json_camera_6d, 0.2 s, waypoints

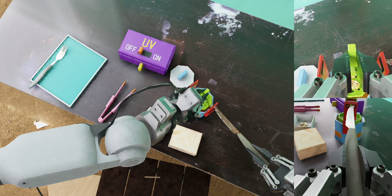R 282 137 740, -60 -61 52, 76 -64 13, 18. L 161 -13 765, 67 -34 66, 61 75 -23, 9. Camera 863, 0 -29 -96
{"right": {"position": [0.282, 0.137, 0.740], "rotation": [-0.256, -0.469, -0.845, 0.756, -0.642, 0.128], "gripper": 0.018}, "left": {"position": [0.161, -0.013, 0.765], "rotation": [0.418, -0.563, -0.713, 0.615, 0.753, -0.234], "gripper": 0.009}}

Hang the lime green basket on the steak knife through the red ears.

{"right": {"position": [0.279, 0.133, 0.742], "rotation": [-0.257, -0.470, -0.844, 0.757, -0.641, 0.127], "gripper": 0.000}, "left": {"position": [0.161, -0.013, 0.765], "rotation": [0.417, -0.563, -0.713, 0.616, 0.752, -0.234], "gripper": 0.000}}
